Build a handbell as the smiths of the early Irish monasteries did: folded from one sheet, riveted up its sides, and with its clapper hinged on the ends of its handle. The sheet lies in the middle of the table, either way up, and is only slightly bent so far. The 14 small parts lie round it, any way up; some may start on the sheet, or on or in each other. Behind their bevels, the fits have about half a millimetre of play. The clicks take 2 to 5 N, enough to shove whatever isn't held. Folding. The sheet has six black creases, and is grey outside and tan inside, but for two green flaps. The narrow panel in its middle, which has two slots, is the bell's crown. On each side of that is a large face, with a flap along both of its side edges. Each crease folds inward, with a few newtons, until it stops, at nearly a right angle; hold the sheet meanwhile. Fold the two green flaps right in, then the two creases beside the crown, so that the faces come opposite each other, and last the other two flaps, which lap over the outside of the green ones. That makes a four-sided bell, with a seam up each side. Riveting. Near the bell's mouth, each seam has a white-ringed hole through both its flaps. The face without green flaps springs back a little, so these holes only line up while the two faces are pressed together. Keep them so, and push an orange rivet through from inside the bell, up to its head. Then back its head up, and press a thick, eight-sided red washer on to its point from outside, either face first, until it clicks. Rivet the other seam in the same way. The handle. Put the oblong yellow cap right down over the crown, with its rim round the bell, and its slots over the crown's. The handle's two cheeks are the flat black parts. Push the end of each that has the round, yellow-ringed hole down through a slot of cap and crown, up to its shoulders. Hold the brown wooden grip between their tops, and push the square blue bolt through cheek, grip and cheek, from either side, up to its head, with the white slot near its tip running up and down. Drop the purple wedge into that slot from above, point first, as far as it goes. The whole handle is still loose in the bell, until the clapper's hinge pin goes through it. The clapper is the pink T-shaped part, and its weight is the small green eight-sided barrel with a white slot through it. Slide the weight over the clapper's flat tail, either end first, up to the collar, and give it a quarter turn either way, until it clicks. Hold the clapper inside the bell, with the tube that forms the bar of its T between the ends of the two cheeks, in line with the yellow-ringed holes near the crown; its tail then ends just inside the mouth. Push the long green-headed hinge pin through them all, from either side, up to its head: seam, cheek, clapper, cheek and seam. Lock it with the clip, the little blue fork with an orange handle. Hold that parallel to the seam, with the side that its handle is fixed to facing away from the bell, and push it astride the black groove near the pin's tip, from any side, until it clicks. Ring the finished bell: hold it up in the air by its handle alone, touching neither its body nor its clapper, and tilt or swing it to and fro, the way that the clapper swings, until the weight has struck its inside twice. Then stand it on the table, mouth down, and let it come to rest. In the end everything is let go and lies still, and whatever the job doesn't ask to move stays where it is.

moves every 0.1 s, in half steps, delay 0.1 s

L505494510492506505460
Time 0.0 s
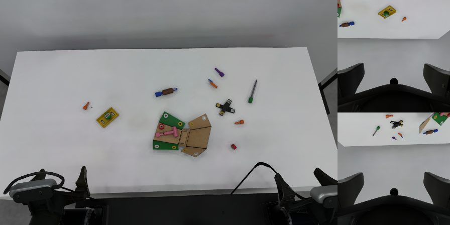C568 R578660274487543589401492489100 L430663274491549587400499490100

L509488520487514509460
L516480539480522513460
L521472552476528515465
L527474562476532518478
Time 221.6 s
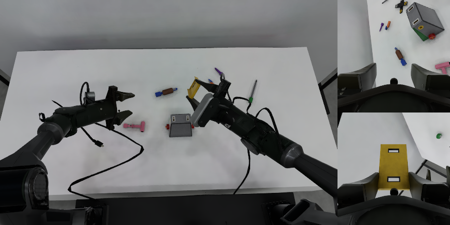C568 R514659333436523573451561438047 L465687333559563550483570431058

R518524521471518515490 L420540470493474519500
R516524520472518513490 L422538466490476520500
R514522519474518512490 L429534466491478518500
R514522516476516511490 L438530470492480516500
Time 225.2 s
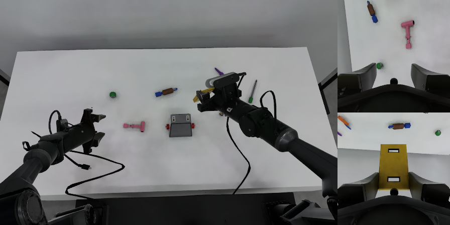C568 R526677342458556572410482461047 L441700320529579554491559420058

R505530496462526526490
R502528494462526526490
R499528494462526526490
R500528493463526524490
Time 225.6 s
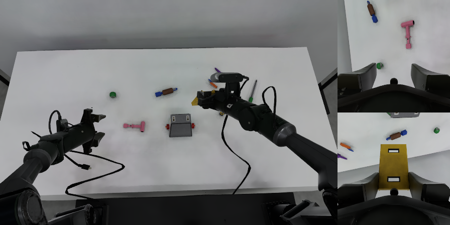C568 R527683341460565565409462483047 L441700320529579554491559420058

R498528492463528524490
R497528491463528524490
R495528490463526524490
R494526491463526524490
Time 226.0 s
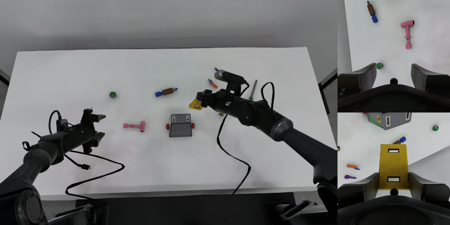C568 R527687341461572558413451503047 L441700320529579554491559420058

R492526490463526524490
R490524489463526524490
R490524486462526523490
R488524485462526523490
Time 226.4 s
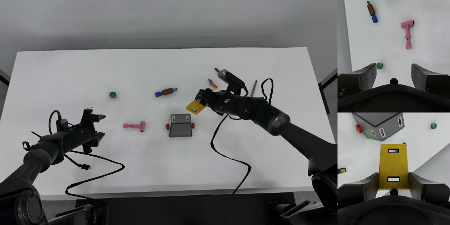C568 R526691340460578549422443526047 L441700320529579554491559420058

R487522487462526523490
R485522486460526522490
R485520486460526522490
R484518485460526522490
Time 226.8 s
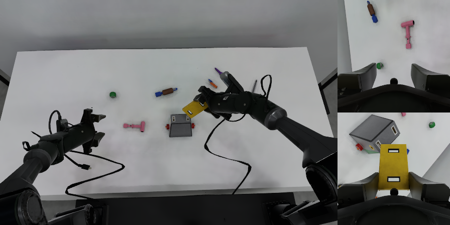C568 R524695338457582538434443549047 L441700320529579554491559420058

R482518484460524522490
R482516484458524521490
R480516483458524521490
R480514483458524521490
